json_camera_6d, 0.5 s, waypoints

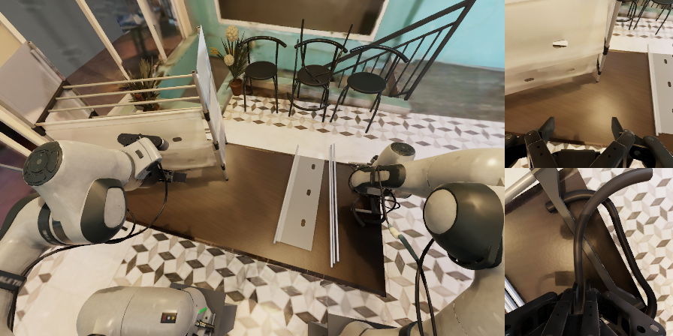R 523 120 941, 12 52 85, 72 55 -44, 14. L -258 26 643, 16 9 98, 98 11 -17, 89. Camera 912, -7 -56 -83
{"right": {"position": [0.523, 0.120, 0.941], "rotation": [0.688, -0.657, 0.307, 0.716, 0.546, -0.435], "gripper": 0.014}, "left": {"position": [-0.258, 0.026, 0.643], "rotation": [0.123, -0.990, 0.072, 0.980, 0.109, -0.168], "gripper": 0.089}}

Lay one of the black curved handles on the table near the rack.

{"right": {"position": [0.453, 0.073, 0.905], "rotation": [0.587, -0.725, 0.360, 0.800, 0.452, -0.395], "gripper": 0.000}, "left": {"position": [-0.258, 0.026, 0.643], "rotation": [0.122, -0.990, 0.072, 0.980, 0.109, -0.169], "gripper": 0.089}}
